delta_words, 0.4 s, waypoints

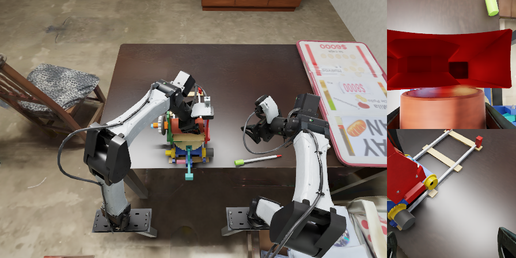R 218 605 391, -56 62 55, 71 1 71, 85. L 26 676 420, 50 87 2, 3 0 -100, 61. Camera 843, 1 86 51, 100 -2 0

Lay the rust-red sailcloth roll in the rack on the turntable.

R right 0 tipaway 0 close 1 L right 1 tipaway 0 close 35
